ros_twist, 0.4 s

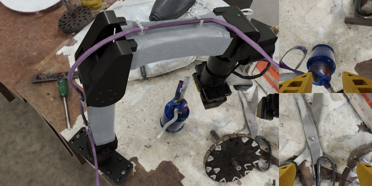R 365 -116 110, 24 13 -96, 42 -91 -2, 70. L 260 69 169, 4 3 -100, -64 -77 -5, 33. Camera -110 0 729, 42 32 -85, 61 -79 0

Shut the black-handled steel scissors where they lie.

right_twist: {linear: {x: 0.048, y: 0.048, z: -0.081}, angular: {x: -0.02, y: 0.04, z: 0.09}}
right_gripper: {position: 0.069}
left_twist: {linear: {x: 0.033, y: -0.002, z: -0.114}, angular: {x: 0.16, y: 0.23, z: -0.20}}
left_gripper: {position: 0.032}
